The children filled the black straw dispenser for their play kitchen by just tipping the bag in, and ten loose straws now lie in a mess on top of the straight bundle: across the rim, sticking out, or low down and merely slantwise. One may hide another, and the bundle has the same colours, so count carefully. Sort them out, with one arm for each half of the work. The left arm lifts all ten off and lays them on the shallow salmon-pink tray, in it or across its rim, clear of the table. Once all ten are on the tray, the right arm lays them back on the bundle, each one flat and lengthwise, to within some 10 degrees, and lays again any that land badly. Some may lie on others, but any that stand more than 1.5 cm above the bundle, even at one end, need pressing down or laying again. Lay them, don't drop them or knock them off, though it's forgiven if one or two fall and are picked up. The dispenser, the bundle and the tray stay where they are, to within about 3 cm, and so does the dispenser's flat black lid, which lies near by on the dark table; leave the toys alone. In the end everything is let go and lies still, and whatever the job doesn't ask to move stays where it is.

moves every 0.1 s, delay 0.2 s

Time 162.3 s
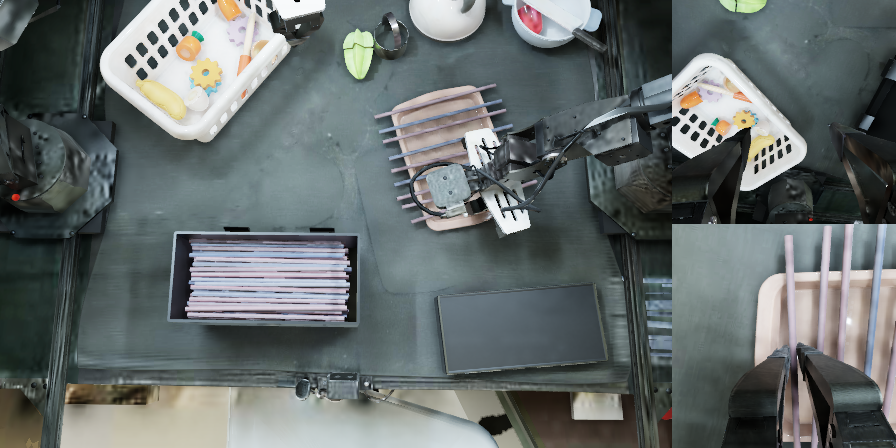C578 R542700302469594489471502596004 L482639342500600500526500403061

R495477501
R495490500
R495493500
R495494500
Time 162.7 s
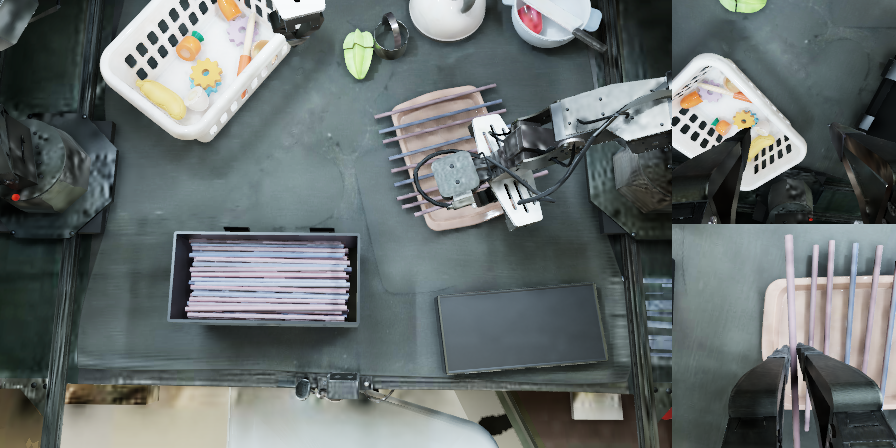C578 R542690302469594489470501596004 L482639342500600500526500403061

R494494500
R496495500
R497497500
hold
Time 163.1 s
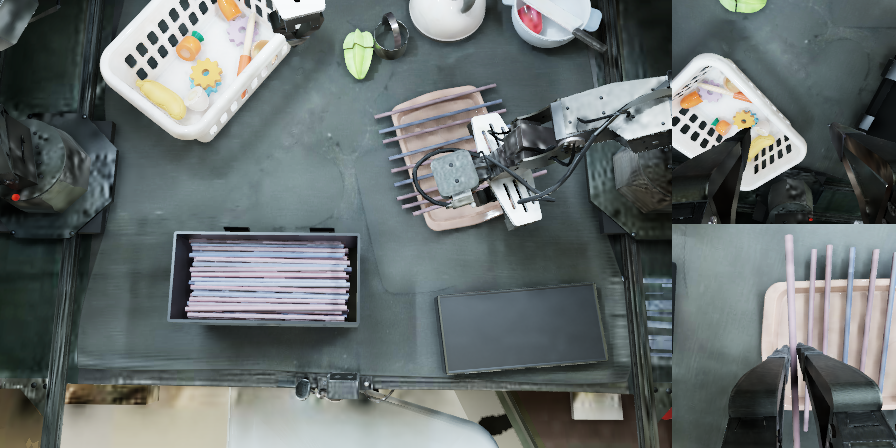C578 R541689302468594489471501596004 L482639342500600500526500403061

hold
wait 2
R499485500499502500496
R497469499498504499496
R488452495498506500496
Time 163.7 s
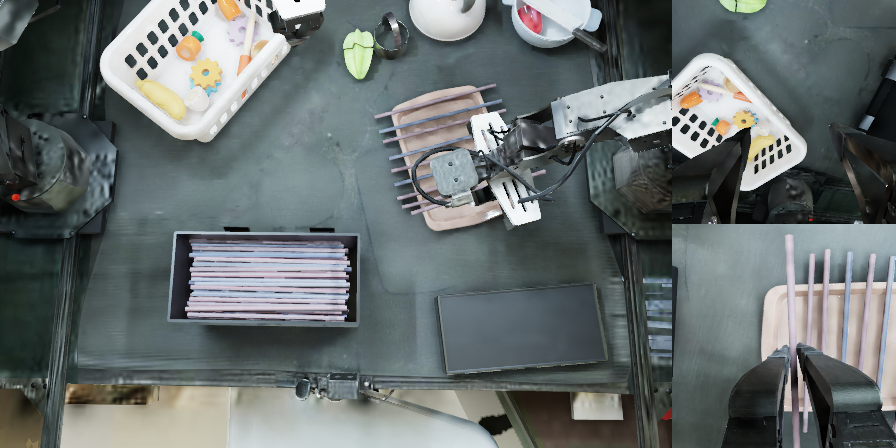C578 R540688302468594489472501596004 L482639342500600500526500403061

R480445490498506500496
R468448483498505500496
R460453477498504500496
R460468477498503499496
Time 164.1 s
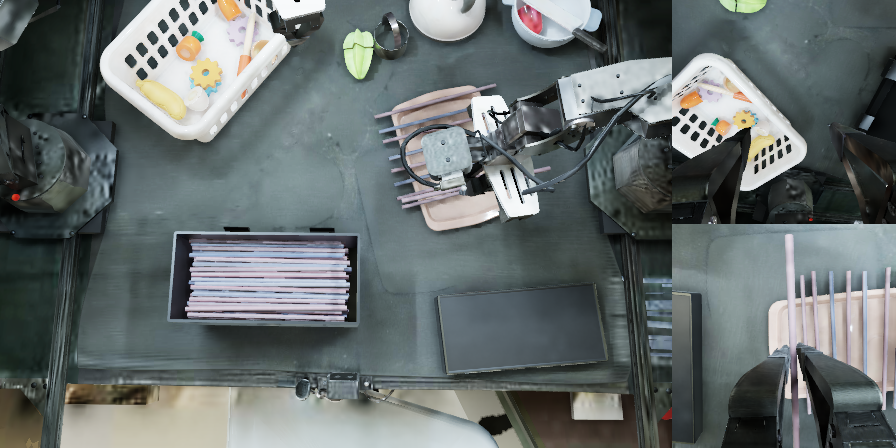C578 R533670300466594490481504598004 L482639342500600500526500403061

R463478478498502499496
R465484479498502499496
R475489484
R475492484499501500496
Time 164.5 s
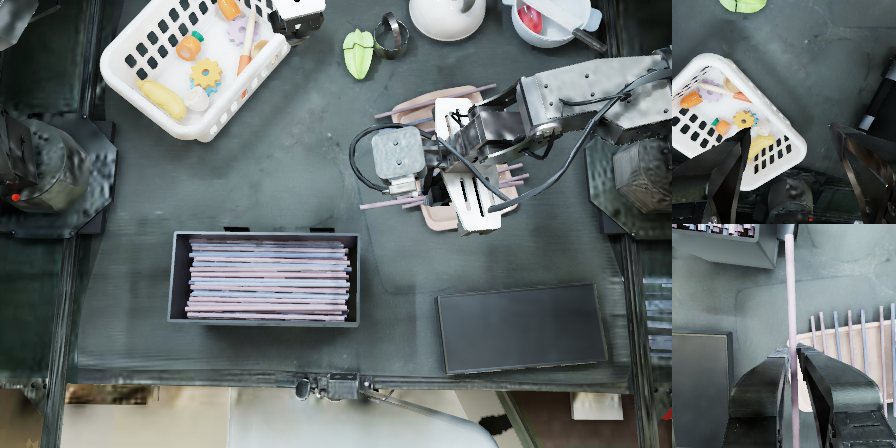C578 R519660293467594489487507599004 L482639342500600500526500403061

R470493482499502500496
R465493478499502500496
R475495482
R474498483499501500496
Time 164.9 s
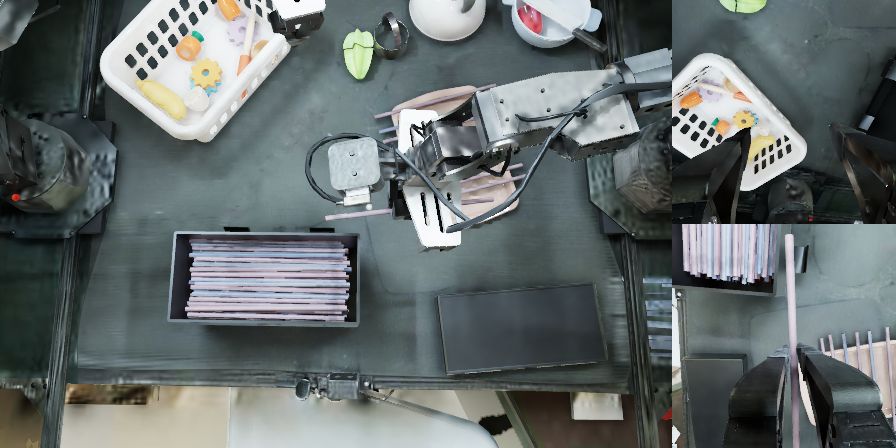C578 R509658288467594489491508599004 L482639342500600500526500403061

R469498482498502500496
R464499479498503500496
R475498483
R475500482499501500496
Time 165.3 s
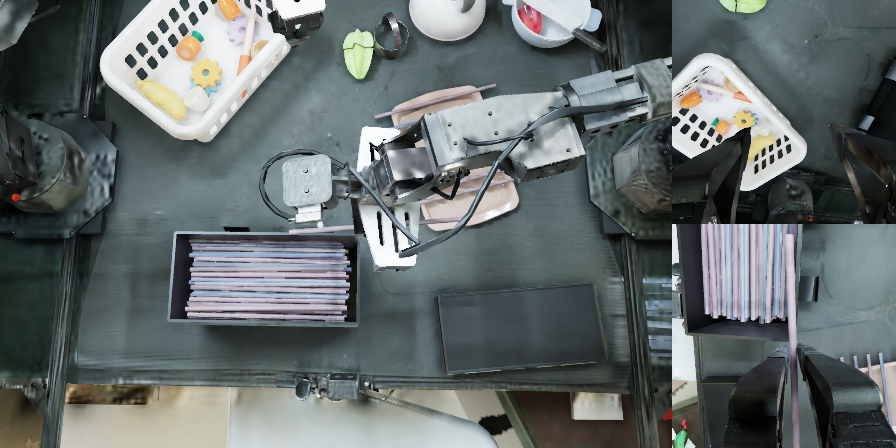C578 R498658283467594489495510599004 L482639342500600500526500403061

R471501480499501500496
R465504478499502500496
R476501483
R476503482499501501496
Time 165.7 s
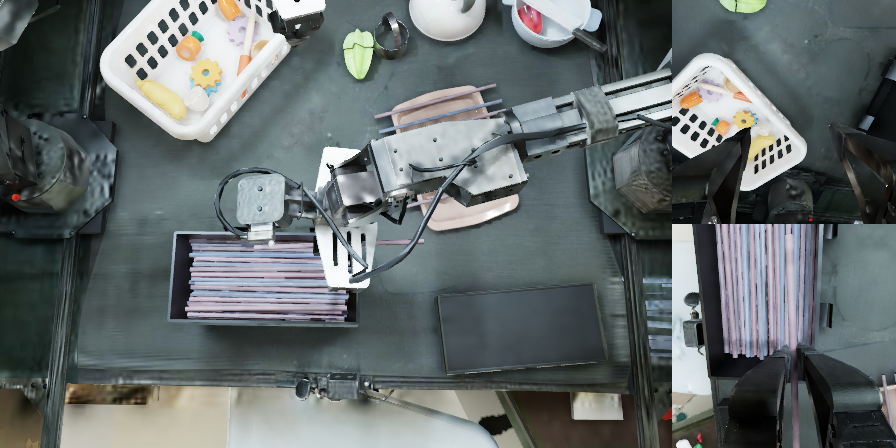C578 R487660278467594489499512599004 L482639342500600500526500403061

R471505481498502501496
R468509479498502501496
R479503484
R481507484
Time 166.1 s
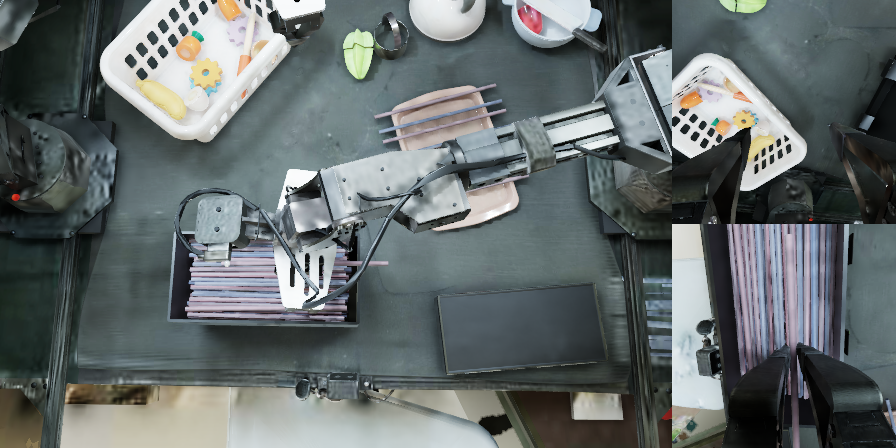C578 R477664273467594489503513599004 L482639342500600500526500403061

R476511483
R482510485
R488508488
R490508490
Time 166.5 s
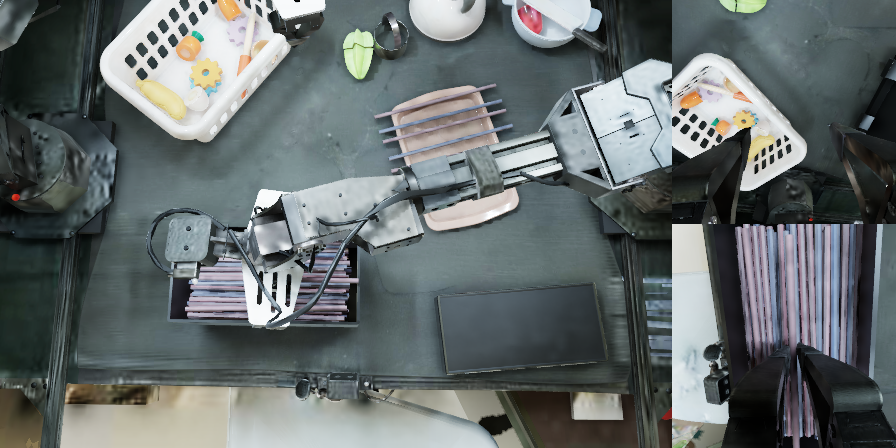C578 R470670270468594488503513599004 L482639342500600500526500403061

R494504492
R497498493
R500496493
R501496493
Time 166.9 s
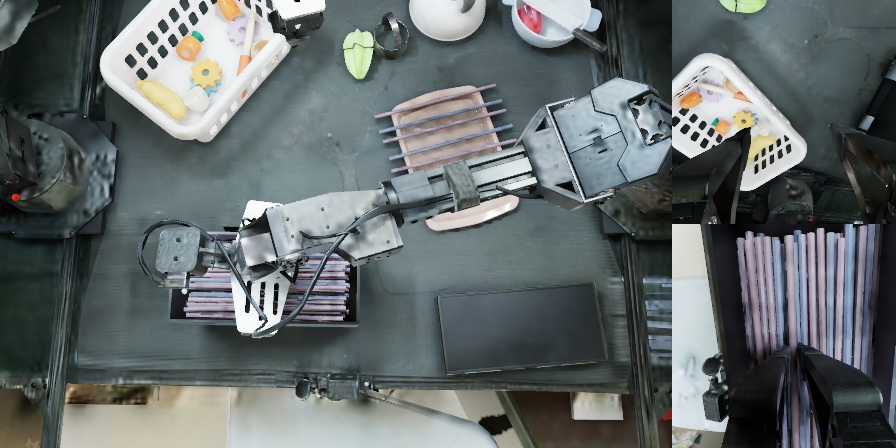C578 R467673269467594488503514599004 L482639342500600500526500403061

R501495494500499501514
R502496494500498501508
R503489495500499501505
R505484499
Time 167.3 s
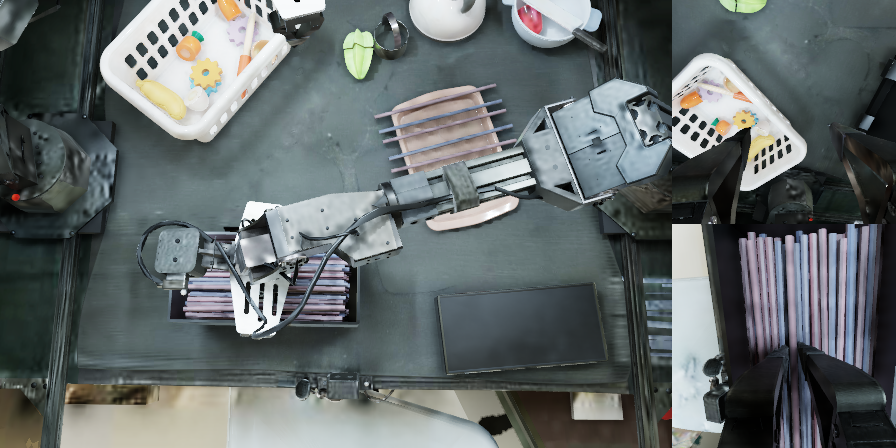C578 R467673268467594488503513599013 L482639342500600500526500403061

R509470502
R512457504
R509459503499500503500
R504470502499500503500
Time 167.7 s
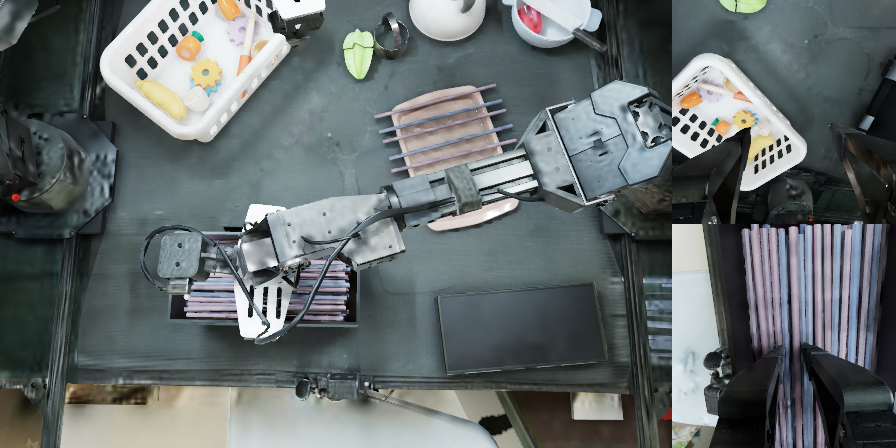C578 R470670268470595489503512599012 L482639342500600500526500403061

R501481501499500503500
R501484501
R501486501
R501484501
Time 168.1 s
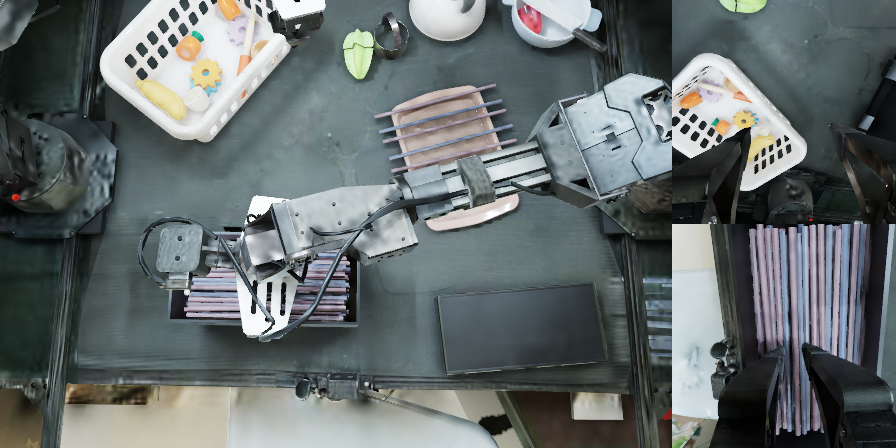C578 R471666268469594489503513599012 L482639342500600500526500403061

R501490501
R500495501
hold
hold
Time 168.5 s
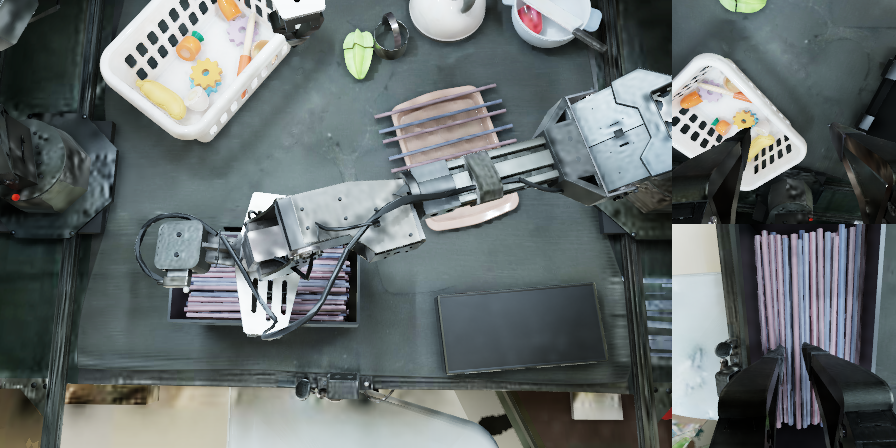C578 R471662268466593488502514599012 L482639342500600500526500403061

hold
R514499507501498498500
R527497513502496497500
R523495512502497498500
R525497515501498498500
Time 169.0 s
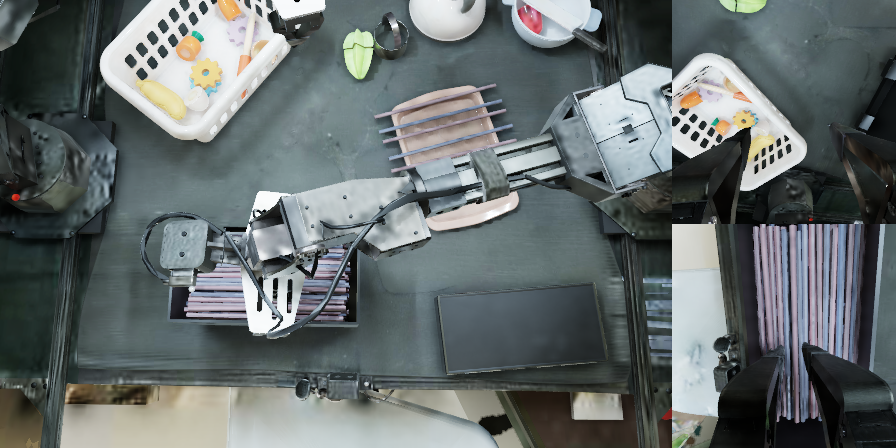C578 R475662269469594488500512599012 L482639342500600500526500403061

R530502519502498497500
R534502521502497498500
R524503516502498498500
R525505515501498498500
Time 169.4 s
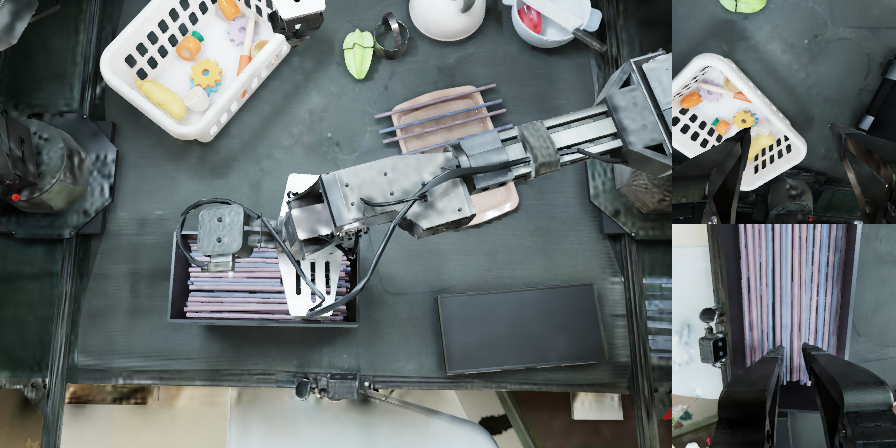C578 R486660275471595489497511599012 L482639342500600500526500403061

R530508518502498497500
R535507520502498497500
R525507516502498497500
R525509516502498497500
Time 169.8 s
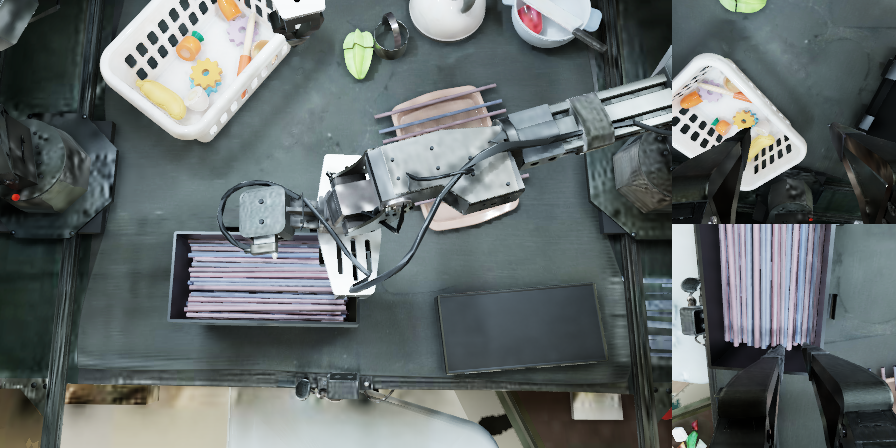C578 R496660280473596490494509599012 L482639342500600500526500403061

R530513517502497496500
R535514520502497496500
R525511516501498497500
R526514516502499497500
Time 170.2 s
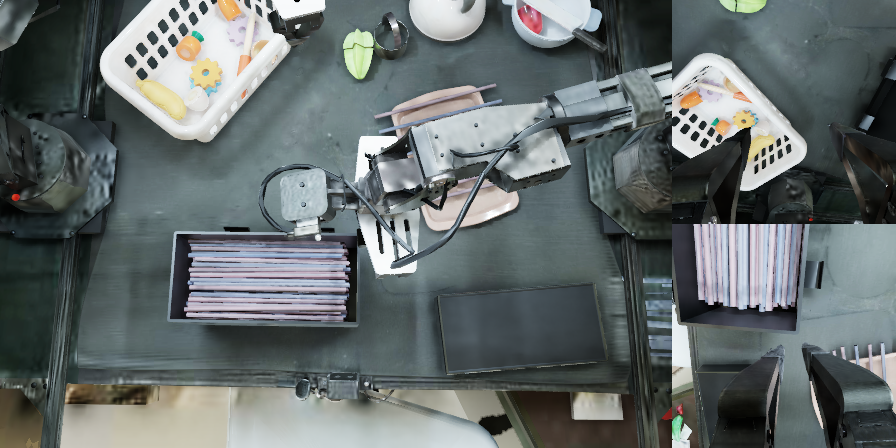C578 R507661285475596491490507599012 L482639342500600500526500403061

R529518517502498496500
R534520519502497496500
R525517515502498496500
R525519514502498496500
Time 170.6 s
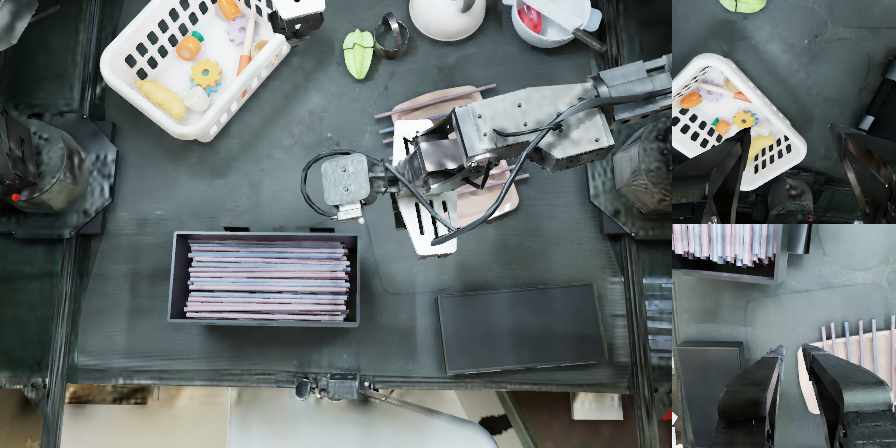C578 R517664291477597491487506599012 L482639342500600500526500403061

R529522516502498495500
R533524519502498495500
R524521515501498496500
R524524514501498496500
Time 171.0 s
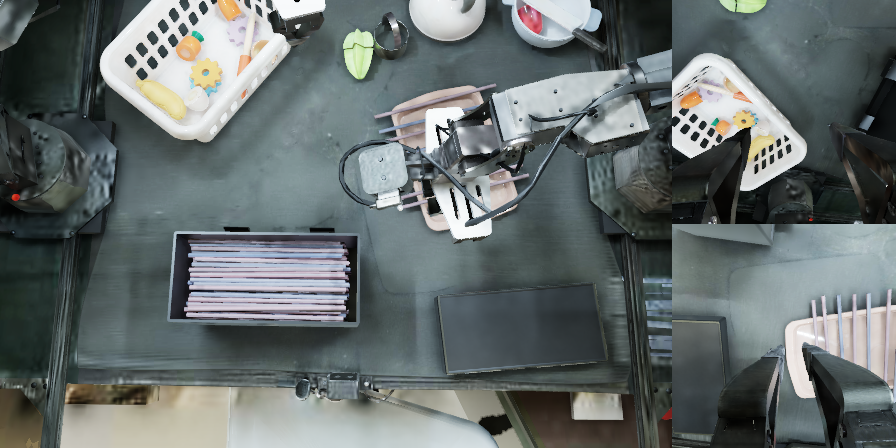C578 R527668296480598493485504599012 L482639342500600500526500403061

R527528514502498495500
R531531516502498494500
R523525513502498495500
R522528513502498495500
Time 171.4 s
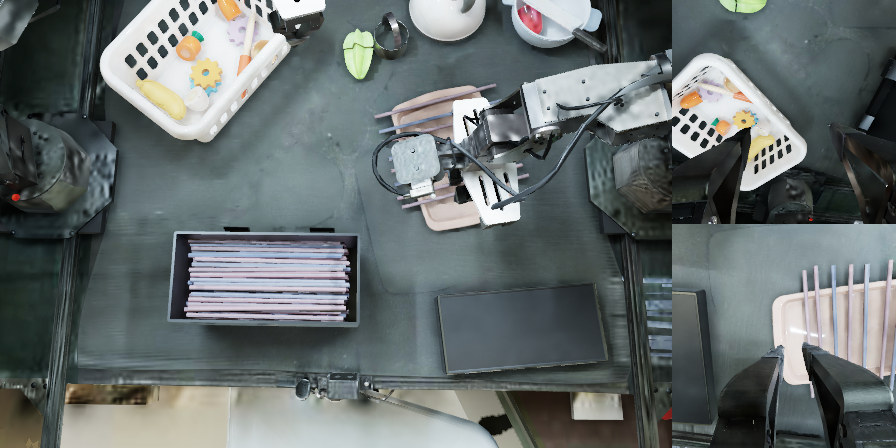C578 R536674301482598493482503598012 L482639342500600500526500403061

R525533513502497495500
R527536515502498494500
R521529512502499495500
R518528510502499495500
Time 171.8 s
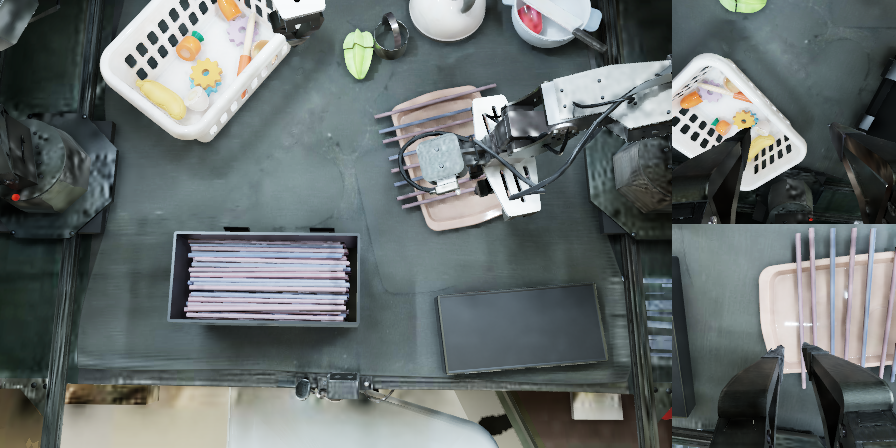C578 R544682305484599495479502598012 L482639342500600500526500403061

R515527508501498495500
R513527507501498495500
R512524506501499495500
R511522504501499495500
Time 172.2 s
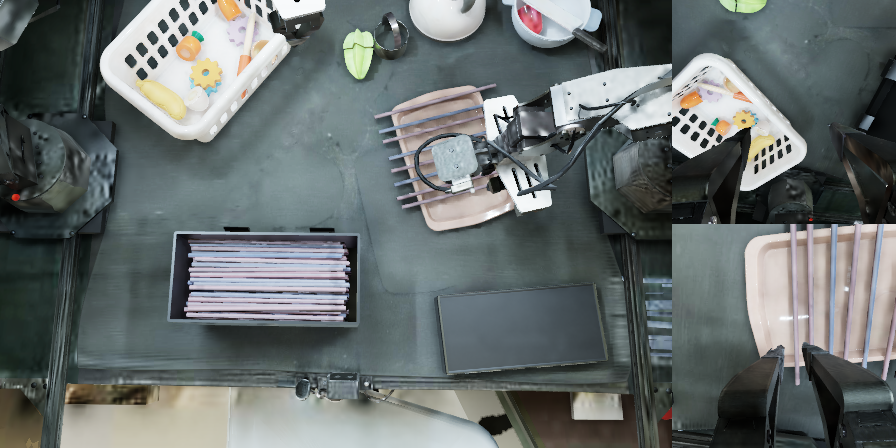C578 R549688308484599496476500597012 L482639342500600500526500403061

R510521504501499494500
R510520504501500494500
R509519504501500494500
R509518505501500494500
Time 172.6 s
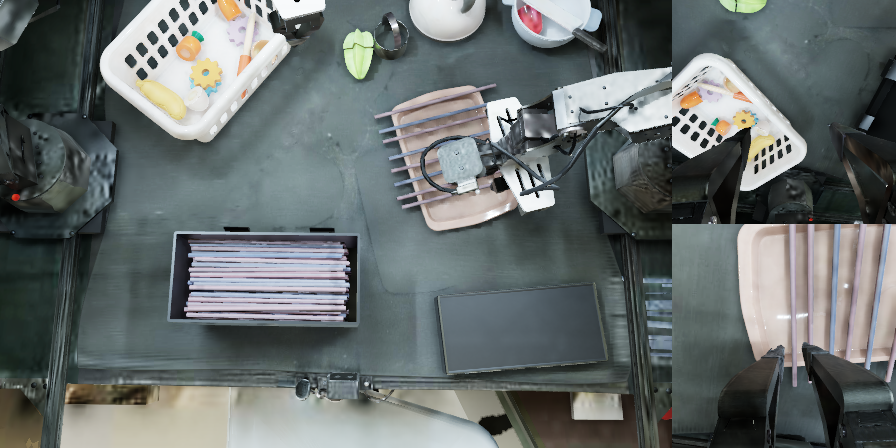C578 R551691309485599497476500597012 L482639342500600500526500403061

R509518504500500494500
R509517504500500495500
R507514503500500495500
R506512501500500495500
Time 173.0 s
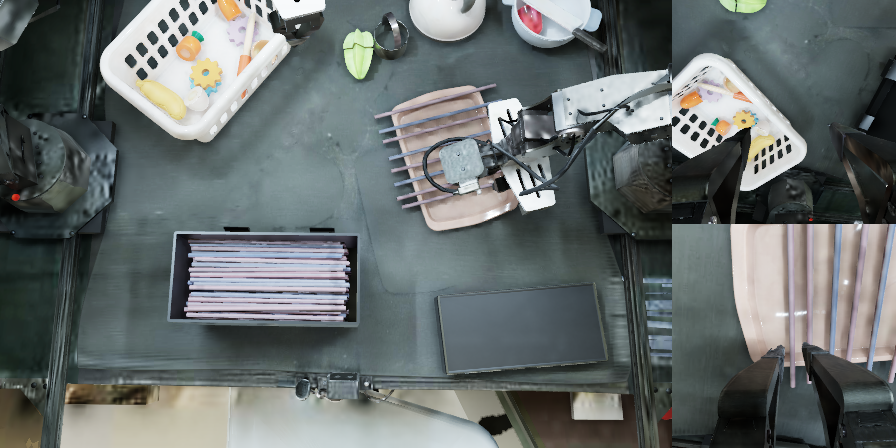C578 R552693310486599497475499597012 L482639342500600500526500403061

R506511501500500495500
R506511501500500495500
R505511501500500495500
R504508501500500496500
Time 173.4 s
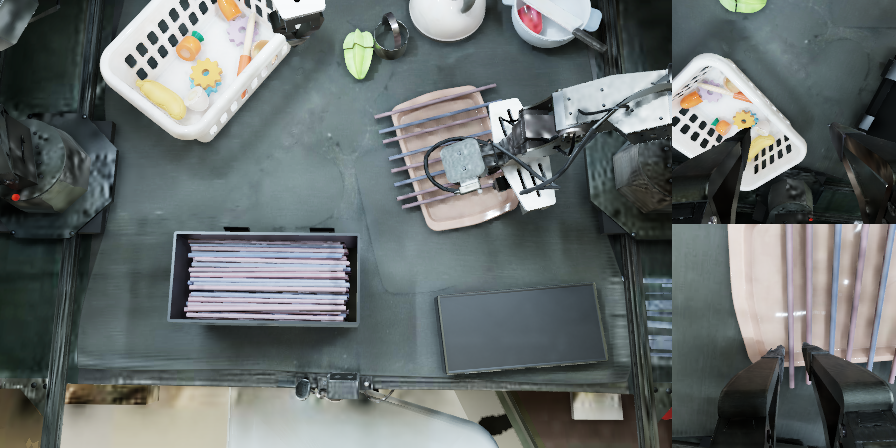C578 R552694310487599497475499597012 L482639342500600500526500403061

R502505501
R502503500
R502502500
hold
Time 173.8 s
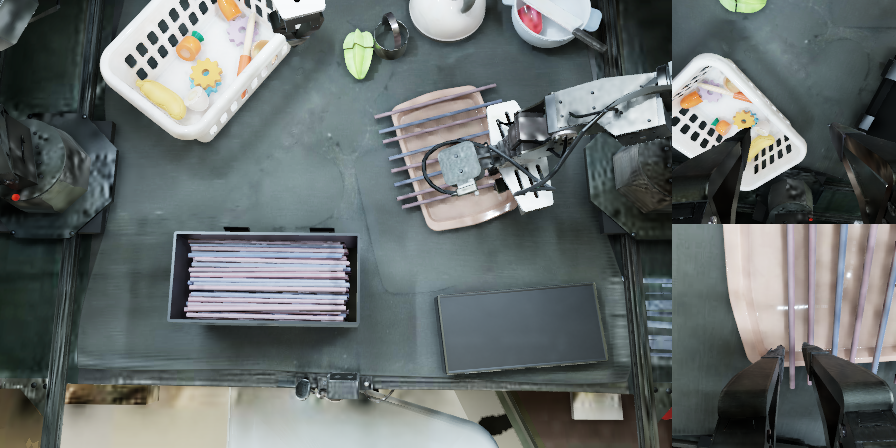C578 R553696310490599497475500597012 L482639342500600500526500403061

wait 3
R500511500
R501523500
R500524499
R500518500
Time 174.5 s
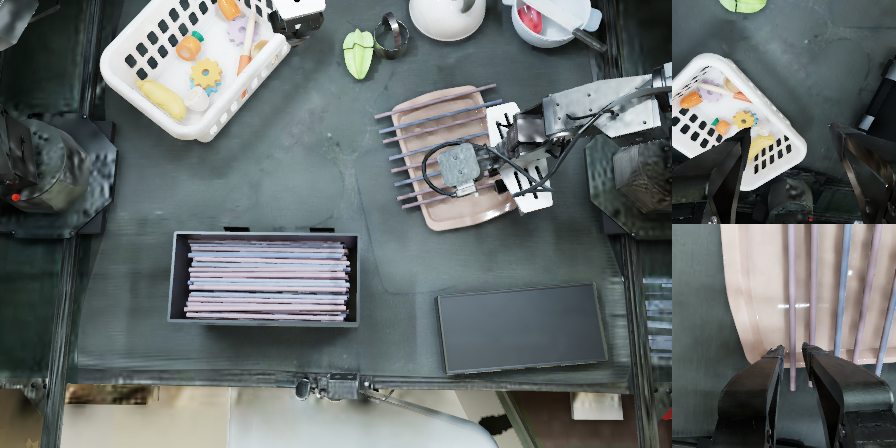C578 R554700310491600497475500597012 L482639342500600500526500403061

R499509500
R500503500
R500500500
R499499500
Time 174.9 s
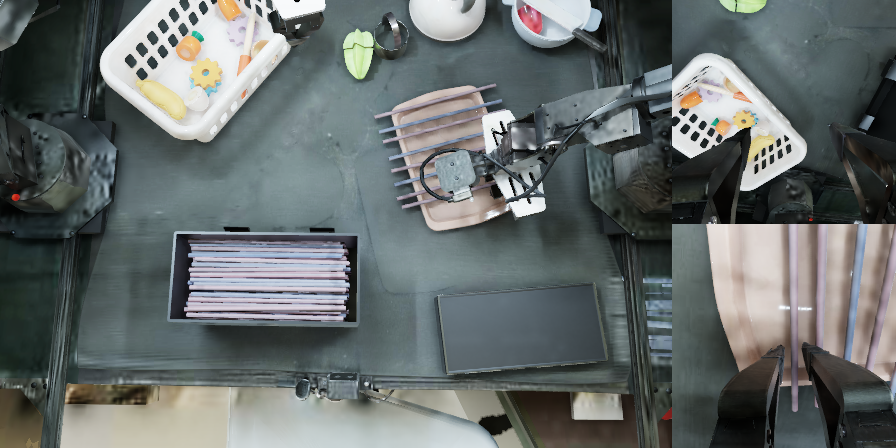C578 R554704310490600497475500597012 L482639342500600500526500403061

R499498500
hold
R499498500500500500487
R500499500500500500487
R499492500
R499487500
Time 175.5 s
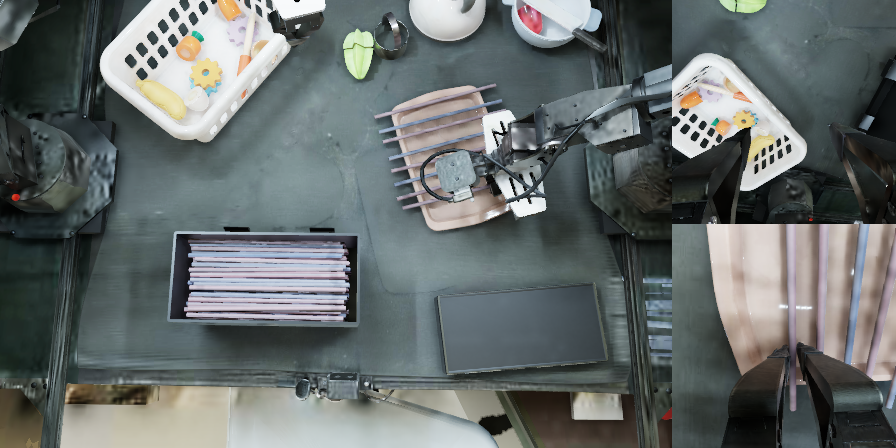C578 R554705310491600497475501597004 L482639342500600500526500403061

R497465500
R495446499
R495457500
R496478500
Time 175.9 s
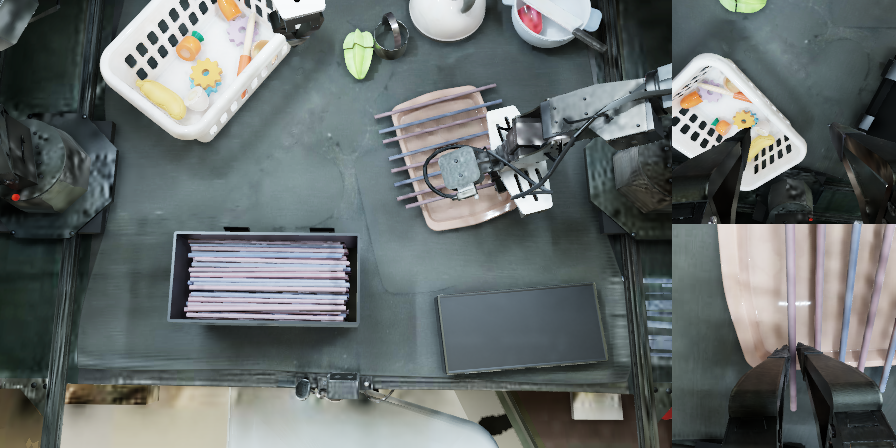C578 R555695310492600497475501597004 L482639342500600500526500403061

R496492500
R495495500
R495495500
R495495500
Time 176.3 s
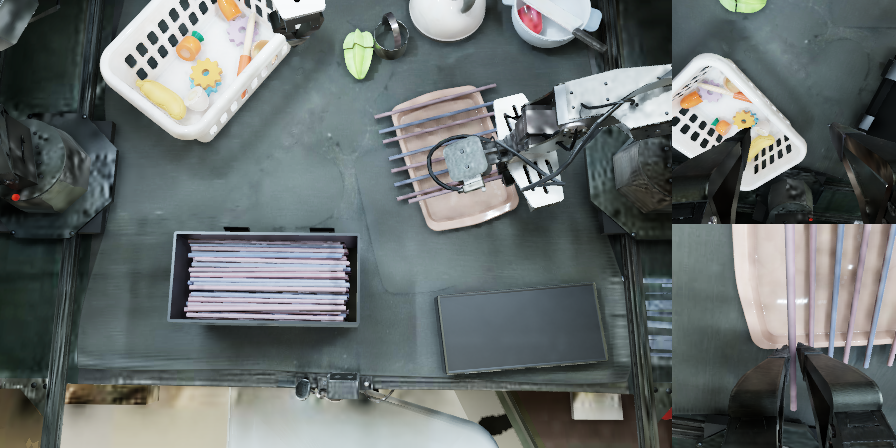C578 R555691310492600497474501597004 L482639342500600500526500403061

R497497500
R498498500
R499499500
hold
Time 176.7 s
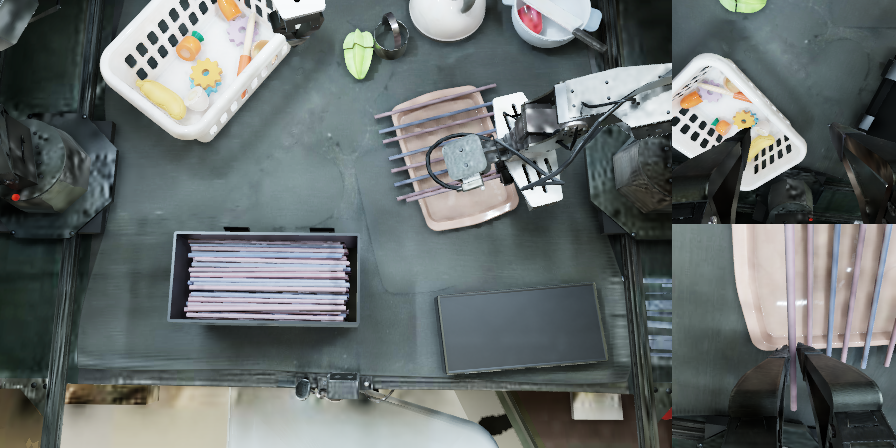C578 R554690310491600497475500597004 L482639342500600500526500403061

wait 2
R498485499500502500496
R496470498499504500496
R487454495499504500496
R481448491499504500496
